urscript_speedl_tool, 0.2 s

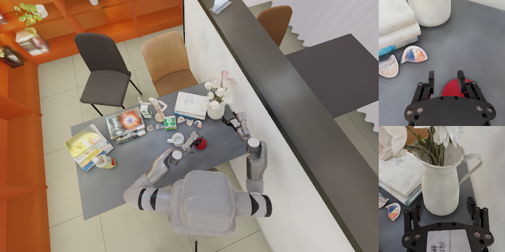R 254 932 403, -35 36 87, 93 -1 37, 70. L 62 1047 298, 57 49 66, 76 0 -65, 37. Camera 1124, 0 94 34, 100 0 0

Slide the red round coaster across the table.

speedl(in_tool([0.000, 0.000, 0.000, 0.00, 0.00, 0.00]), a=5) # right
rq_move(0) # right
speedl(in_tool([-0.023, 0.022, 0.044, 0.06, -0.04, -0.07]), a=5) # left
rq_move(115) # left
